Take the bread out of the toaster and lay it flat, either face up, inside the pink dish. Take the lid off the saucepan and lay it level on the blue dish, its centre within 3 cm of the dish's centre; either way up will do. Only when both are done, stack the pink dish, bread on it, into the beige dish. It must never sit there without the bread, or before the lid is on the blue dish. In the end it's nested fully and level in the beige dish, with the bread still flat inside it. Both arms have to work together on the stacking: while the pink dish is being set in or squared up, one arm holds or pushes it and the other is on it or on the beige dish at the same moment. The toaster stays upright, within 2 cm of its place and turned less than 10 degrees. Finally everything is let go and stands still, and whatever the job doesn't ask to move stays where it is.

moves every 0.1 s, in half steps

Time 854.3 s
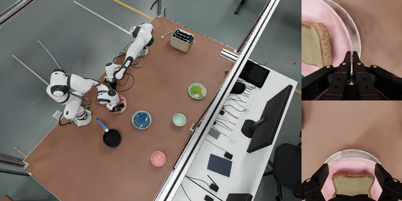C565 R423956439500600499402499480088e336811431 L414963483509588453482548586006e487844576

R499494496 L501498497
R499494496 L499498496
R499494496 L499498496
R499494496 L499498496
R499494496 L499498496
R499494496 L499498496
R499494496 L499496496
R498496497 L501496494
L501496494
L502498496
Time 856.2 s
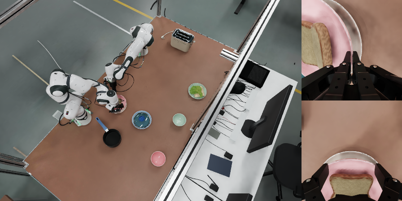C565 R422957438501600499402501480088e336811431 L414963482510587452482549585005e486844576

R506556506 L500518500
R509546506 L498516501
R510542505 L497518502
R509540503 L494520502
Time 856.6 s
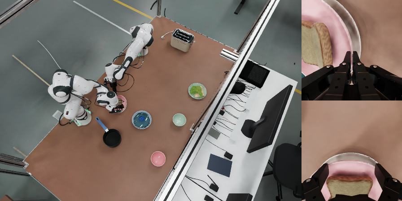C565 R422961439502600500402502480088e341811430 L415965482511587452482549585006e486844576

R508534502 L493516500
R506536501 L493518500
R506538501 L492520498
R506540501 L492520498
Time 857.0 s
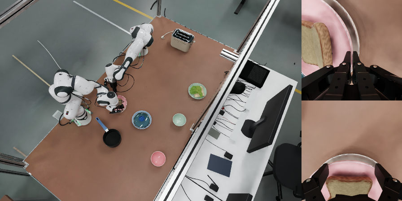C565 R422963439502600500402502479088e343811430 L415966483512587452482549585006e485845575

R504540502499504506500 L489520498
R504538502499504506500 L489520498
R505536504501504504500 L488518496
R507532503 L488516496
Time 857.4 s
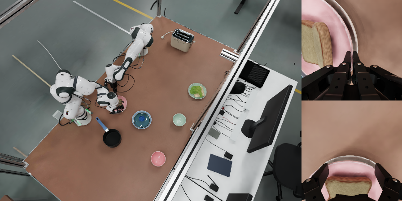C565 R422965438502600500402501479088e346811429 L415968483512587452482549585006e485846575

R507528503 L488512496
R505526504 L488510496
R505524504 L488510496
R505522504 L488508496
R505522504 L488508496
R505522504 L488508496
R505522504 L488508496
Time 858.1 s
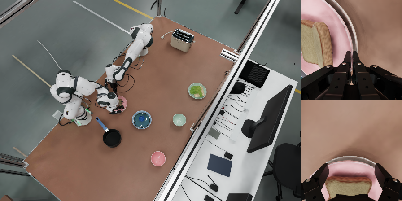C565 R422966438502600500402501479088e347811429 L415968483512587452482549585006e485846575

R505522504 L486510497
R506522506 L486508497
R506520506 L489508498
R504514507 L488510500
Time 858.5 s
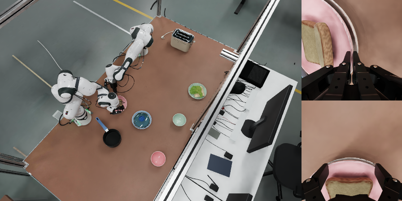C565 R422967438501600499402501480088e349812429 L415968482512587452482550585006e485846575

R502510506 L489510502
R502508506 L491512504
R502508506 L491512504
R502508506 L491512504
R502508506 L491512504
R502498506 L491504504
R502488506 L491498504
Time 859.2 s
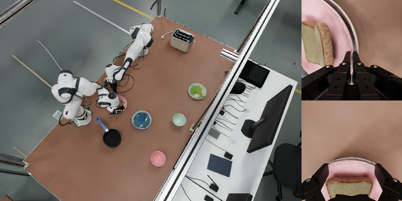C565 R422967438501600499402501480088e349812429 L415968482512587452482550585006e485846575

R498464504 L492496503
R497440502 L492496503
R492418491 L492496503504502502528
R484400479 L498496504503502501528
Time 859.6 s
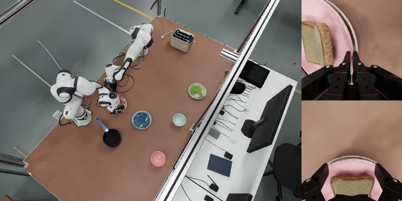C565 R423964438498600500402498482088e345811429 L414967482510587452482549585012e485846575

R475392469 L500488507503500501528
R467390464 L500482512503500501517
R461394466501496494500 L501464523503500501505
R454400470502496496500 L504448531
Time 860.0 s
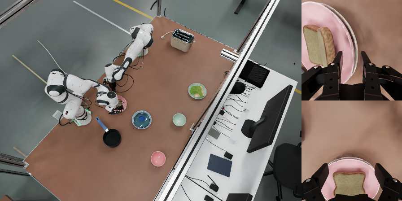C565 R421951431498600498402498482088e329812432 L411965482509587451482550585034e485845575

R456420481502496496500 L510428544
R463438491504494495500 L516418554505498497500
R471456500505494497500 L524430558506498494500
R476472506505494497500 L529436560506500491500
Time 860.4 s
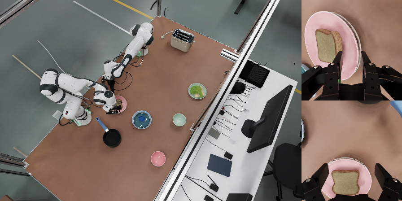C565 R418943427499600496402498483088e318814434 L408956484506586450480550584034e486841579

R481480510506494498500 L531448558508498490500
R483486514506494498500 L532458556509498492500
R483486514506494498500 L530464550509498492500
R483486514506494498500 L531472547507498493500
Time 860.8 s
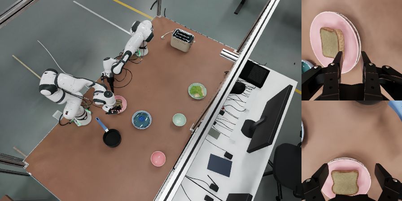C565 R418943427499600496402498483088e317814434 L408949487506586450481550584034e486836583

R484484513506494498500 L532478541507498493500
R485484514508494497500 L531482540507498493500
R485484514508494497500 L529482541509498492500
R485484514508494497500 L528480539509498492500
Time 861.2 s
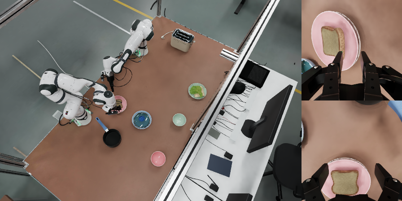C565 R418943427499600496402498483088e317814434 L408947489506586450481550584034e486834585

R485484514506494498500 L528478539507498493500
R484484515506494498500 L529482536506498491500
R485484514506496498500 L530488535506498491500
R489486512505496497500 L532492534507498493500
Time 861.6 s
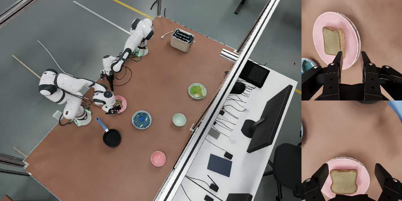C565 R417943427499600497402498482088e316814434 L408945490506586450481551584034e486832586

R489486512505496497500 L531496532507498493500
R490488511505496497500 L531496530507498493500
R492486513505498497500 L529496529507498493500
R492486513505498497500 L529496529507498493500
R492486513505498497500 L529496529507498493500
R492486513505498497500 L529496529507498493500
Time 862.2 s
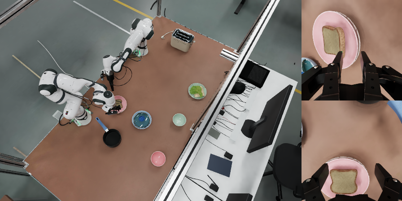C565 R417943427499600498402498482088e315814433 L408945490507586450481550584034e486832587

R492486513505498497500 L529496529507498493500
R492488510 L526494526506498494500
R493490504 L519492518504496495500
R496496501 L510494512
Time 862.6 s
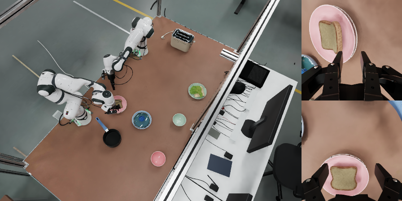C565 R416941428500600499402500481088e312815433 L411944493509587452482549585034e486830589

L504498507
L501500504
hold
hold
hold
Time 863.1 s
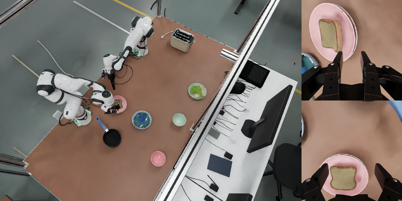C565 R415941428500600499402500481088e311815433 L412944493510587452482549585034e486829590

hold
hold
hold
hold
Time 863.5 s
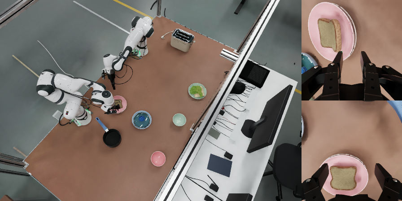C565 R415941428500600499402500481088e311815433 L412944494510587453481548585034e486829590

hold
hold
hold
hold
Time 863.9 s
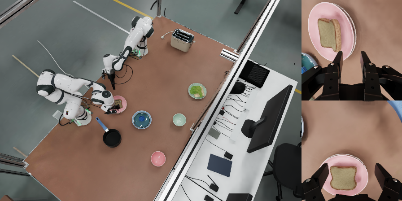C565 R415941428500600499402500481088e311815433 L412944494510588453481548586034e486829590

hold
hold
hold
hold
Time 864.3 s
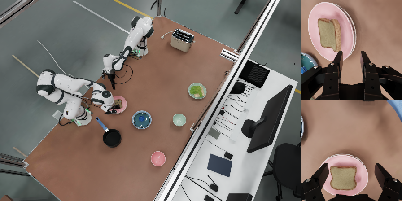C565 R415941428500600499402500481088e311815433 L412944494510588453482548586034e486829590

hold
hold
hold
hold
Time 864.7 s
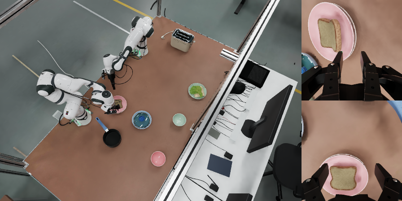C565 R415941428500600499402500481088e311815433 L412944494510588453482548586034e486829590

done
